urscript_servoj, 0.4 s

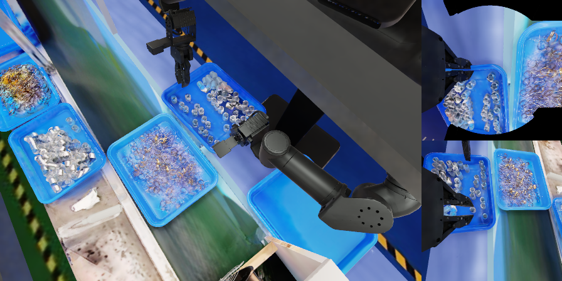R joints 58 -51 -50 -125 -100 69 -22, 216 -418 91, 25 18 -95, -9 -97 -21, 26. L joints -50 22 -93 -108 138 9 68, 208 -106 24, -10 -29 -95, -9 -95 30, 5. Camera 529 103 866, -27 -29 -92, -74 68 0
servoj([1.0068, -0.8838, -0.8756, -2.1810, -1.7457, 1.2065, -0.3754]) # right
rq_move(194) # right
servoj([-0.8669, 0.3806, -1.6285, -1.8768, 2.4105, 0.1599, 1.1947]) # left
rq_move(243) # left

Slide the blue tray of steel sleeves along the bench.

rq_move(190) # right
servoj([-0.8891, 0.5216, -1.6233, -1.9537, 2.4162, 0.2227, 1.1663]) # left
rq_move(255) # left
